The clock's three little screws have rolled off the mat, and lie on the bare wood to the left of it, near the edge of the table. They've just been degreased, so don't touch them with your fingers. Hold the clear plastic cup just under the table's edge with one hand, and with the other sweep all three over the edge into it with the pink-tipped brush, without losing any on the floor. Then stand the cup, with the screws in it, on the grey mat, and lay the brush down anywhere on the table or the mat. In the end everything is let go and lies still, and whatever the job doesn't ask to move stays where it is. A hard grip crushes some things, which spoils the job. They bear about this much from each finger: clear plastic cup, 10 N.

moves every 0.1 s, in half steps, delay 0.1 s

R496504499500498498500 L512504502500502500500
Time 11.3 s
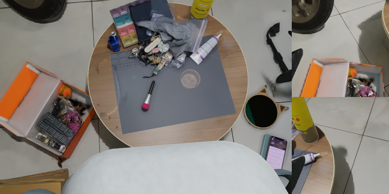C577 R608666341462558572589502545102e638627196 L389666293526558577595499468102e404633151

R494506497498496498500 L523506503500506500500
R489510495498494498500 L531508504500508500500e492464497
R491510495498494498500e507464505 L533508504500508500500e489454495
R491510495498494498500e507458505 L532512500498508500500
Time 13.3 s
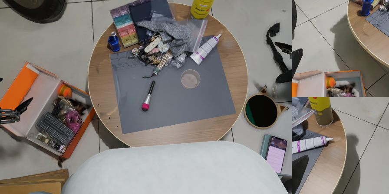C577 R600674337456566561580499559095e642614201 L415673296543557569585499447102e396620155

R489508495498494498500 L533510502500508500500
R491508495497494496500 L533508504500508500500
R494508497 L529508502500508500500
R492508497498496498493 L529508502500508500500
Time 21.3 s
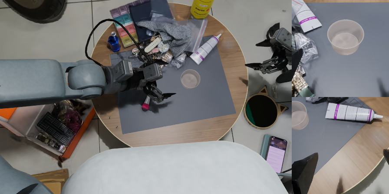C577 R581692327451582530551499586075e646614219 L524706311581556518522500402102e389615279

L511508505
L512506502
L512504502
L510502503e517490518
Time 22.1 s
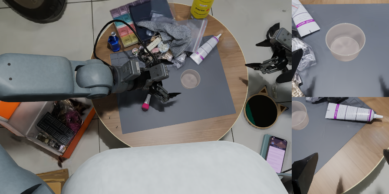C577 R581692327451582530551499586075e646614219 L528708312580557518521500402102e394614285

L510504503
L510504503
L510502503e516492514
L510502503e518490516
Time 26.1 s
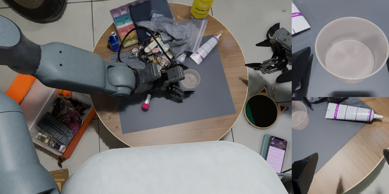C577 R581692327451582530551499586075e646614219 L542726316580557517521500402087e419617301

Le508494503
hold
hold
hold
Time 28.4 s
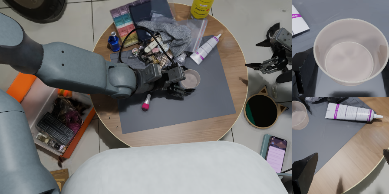C577 R581692327451582530551499586075e646614219 L543726316581556518522500402071e420616301

L498500500500500500495
L500500500500500500495
L500500500500500500495
hold
hold
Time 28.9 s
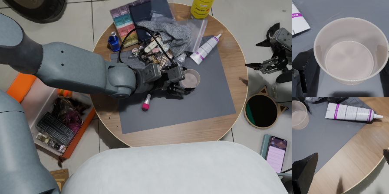C577 R581692327451582530551499586075e646614219 L542726316581556518522500402065e420617301

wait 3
L500500500500500500495
L500500500500500500495
L500500500500500500495
L500500500500500500495
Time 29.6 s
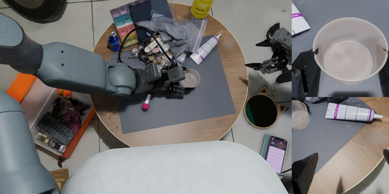C577 R581692327451582530551499586075e646614219 L542726316581556518522500402064e420616301

L500500500500500500495
L496488499500500500508
L492478499
L490470499
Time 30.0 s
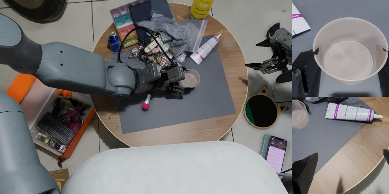C577 R581692327451582530551499586075e646614219 L542725316581556518522500402064e420616301

L490470499
L490470497
L494478499
L489484493
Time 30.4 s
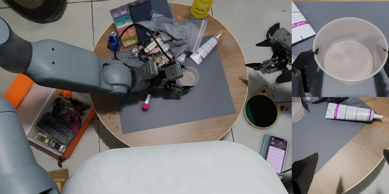C577 R581692327451582530551499586075e646614219 L540719316581556518522500402064e416611300

L482486488
L476486485
L476486485
L476486487
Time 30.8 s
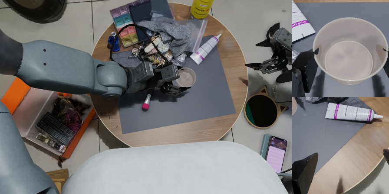C577 R581692327451582530551499586075e646614219 L536717314581556518522500402064e413608298

L476486487
L484490490
L486496488
L482498484
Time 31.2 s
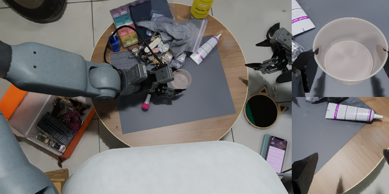C577 R581692327451582530551499586075e646614219 L532715311581556518522500402064e409606295

L476498485
L476496485
L476496485
L475498483
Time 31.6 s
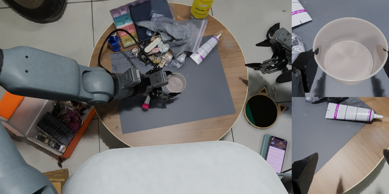C577 R581692327451582530551499586075e646614219 L528715308581556518521500402064e406605293

L475498483
L480498487
R496502499500502500500 L482496486e475502481
R490502497498508500500 L480496485e473502480
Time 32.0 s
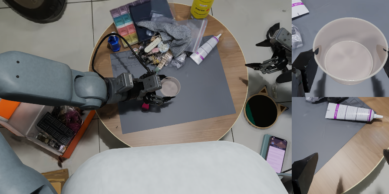C577 R581692327451582530552499586075e646614219 L523715305581556518521500402064e402604290

R485504494498510500500 L475500481
R483502492500508500500 L475502481
R485502492498508500500 L475500483
R483502494498510500500 L477498483
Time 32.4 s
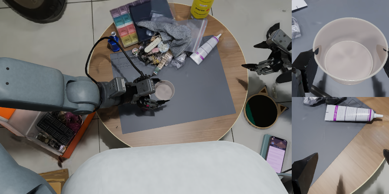C577 R579693326454582533557500582075e646614218 L518715302581556518522500402064e397604287

R485502494500510500500 L477498483
R485502492500506500500 L482496486
R487504494498508500500 L482498484
R485504496498510500500 L479498483
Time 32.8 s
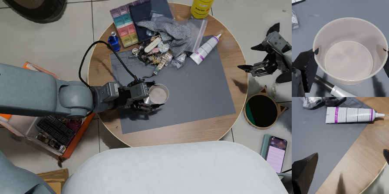C577 R577694325456583535563500578075e645615216 L514715299581556518522500402064e394603283

R485502494500508500500 L475498483
R483502492500508500500 L475496483
R485502492498510500500 L477498483e474500471
R483502492498510500500 L477498483e474502469
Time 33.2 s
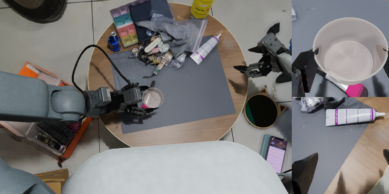C577 R574694324459583538568501573075e645615216 L509715296581556518522500402064e390602279

R485504494500510500500 L475500483
R487504492500506498500 L480500485
R487504492498506498500 L480500487
R485504494498508500500 L478498485
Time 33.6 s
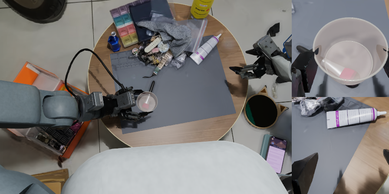C577 R572694324462583541573501568075e645612216 L504715292581556518522500402064e385602274

R485504492498508500500 L475498483
R485504492498508500500 L477498483
R483504492498508498500 L477498483
R483504492500508498500 L478498485
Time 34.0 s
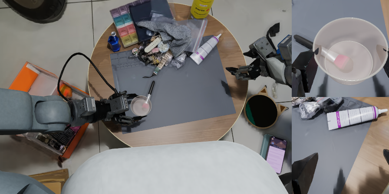C577 R569695323465583542578501562075e645610217 L499715289581556518522500402064e382601269

R483504492500508500500 L478498485
R485502494498508500500 L482498486e479500467
R485504492498508500500 L482498486500496500500e479502463
R483502494500508500500 L478500487
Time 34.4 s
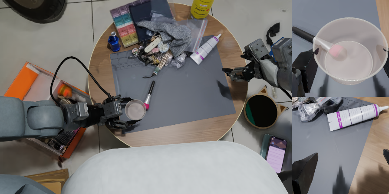C577 R567696322468584544582501557075e646608219 L495715286581556518522500402064e378601263

R481504493500508500500 L475500483500496502500
R481506491498508500500 L475500483500496500500
R481504491498508500500 L477500483500494500500
R481504495498508500500e501522510 L478500485
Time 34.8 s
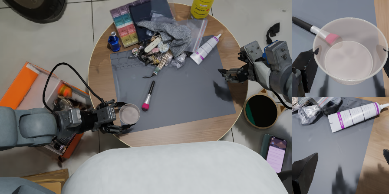C577 R565696321472584546586501551075e646609221 L490715283580556520525500403064e375601256

R481504495498508500500e501524510 L478498485500496500500
R483500496500506502500 L482498488e484502458
R483500494500506502500 L482498486500494500500e483504452
R485502494500510500500 L478500485500490500500
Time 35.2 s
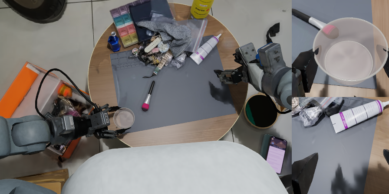C577 R562697320474585547589502545075e646612224 L486715279580556523527500404064e372601248

R481502495500510500500 L477502483498490500500
R481504493498508500500 L478500485500490500500
R483504490498508500500 L478500485500490500500
R483504490498510500500 L479500483500490500500
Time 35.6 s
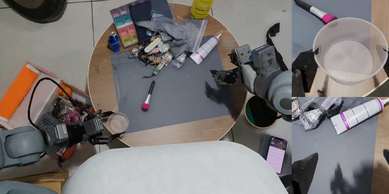C577 R559697319478585549592502538075e646613228 L481716276578557528534500406064e369601239

R481506491498510500500 L478498485500490500500
R485504494 L486498488500492500500
R485506492498506500500 L484500488500492500500
R483506490498512498500 L482500484500488500500
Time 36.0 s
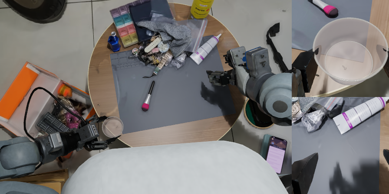C577 R557698319482585550595502532075e646614234 L477716273576557533540500408064e369599237

R476506487498512500500 L477502481500486500500
R474506487498512500500 L481500478500486500500
R484506490498508500500e494494541 L488502488498492500500
R489504493e497490519 L499500494
